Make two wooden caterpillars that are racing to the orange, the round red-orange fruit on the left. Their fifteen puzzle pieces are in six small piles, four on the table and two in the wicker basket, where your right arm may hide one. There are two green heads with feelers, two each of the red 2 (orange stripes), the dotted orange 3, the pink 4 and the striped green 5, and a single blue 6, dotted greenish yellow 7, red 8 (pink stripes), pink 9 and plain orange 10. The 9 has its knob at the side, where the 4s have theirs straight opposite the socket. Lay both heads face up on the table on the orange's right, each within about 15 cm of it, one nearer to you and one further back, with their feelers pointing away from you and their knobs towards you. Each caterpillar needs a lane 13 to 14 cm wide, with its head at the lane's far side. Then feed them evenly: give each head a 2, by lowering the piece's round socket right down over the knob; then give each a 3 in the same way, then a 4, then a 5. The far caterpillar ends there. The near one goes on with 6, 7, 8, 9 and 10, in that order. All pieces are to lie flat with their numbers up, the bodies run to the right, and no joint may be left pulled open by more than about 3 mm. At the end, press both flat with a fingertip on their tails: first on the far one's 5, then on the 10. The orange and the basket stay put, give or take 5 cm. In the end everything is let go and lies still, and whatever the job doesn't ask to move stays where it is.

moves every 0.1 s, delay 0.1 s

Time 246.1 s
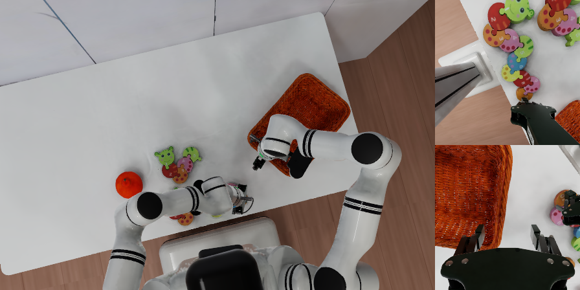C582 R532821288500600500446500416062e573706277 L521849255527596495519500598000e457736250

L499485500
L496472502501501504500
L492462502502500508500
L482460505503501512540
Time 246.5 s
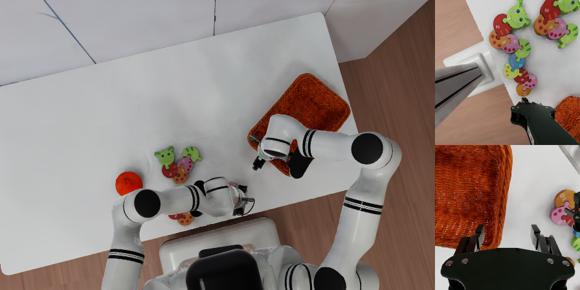C582 R532821288500600500446500416062e573706277 L520839254523597495518501598000e458728252

L471462507503501515540
L465472507503500515540
L463481506503501513534
L470489504502500508521
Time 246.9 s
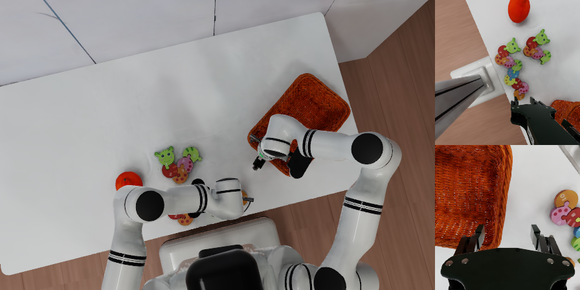C582 R532821288500600500446500416062e573706277 L507827257503600499519500598054e460715253

L479493504501500503509
L489497502
L496499501
hold
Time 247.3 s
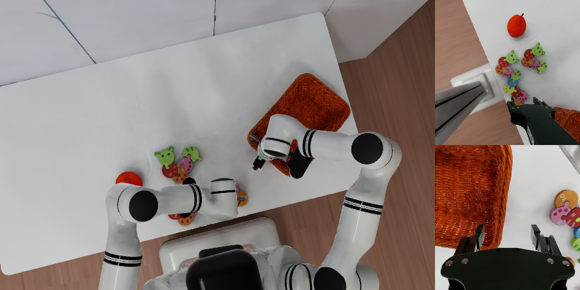C582 R532821288500600500446500416062e573706277 L502825258500600500519500598063e458712254

hold
hold
hold
hold
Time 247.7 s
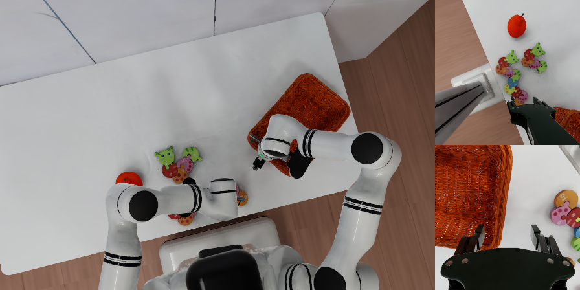C582 R532821288500600500446500416062e573706277 L502825257500600500519500598063e458712254

hold
hold
hold
hold
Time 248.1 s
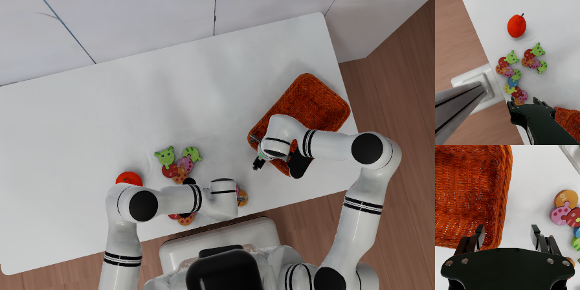C582 R532821288500600500446500416062e573706277 L502825257500600500519500598063e458712254

hold
hold
hold
hold
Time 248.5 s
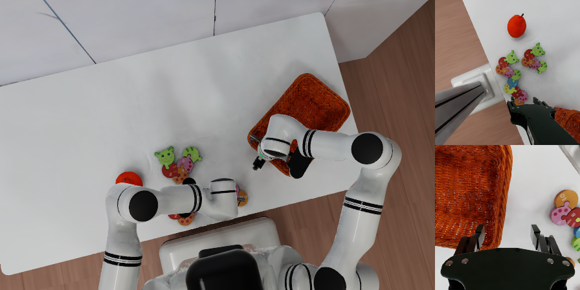C582 R532821288500600500446500416062e573706277 L502825257500600500519500598063e458712254

done
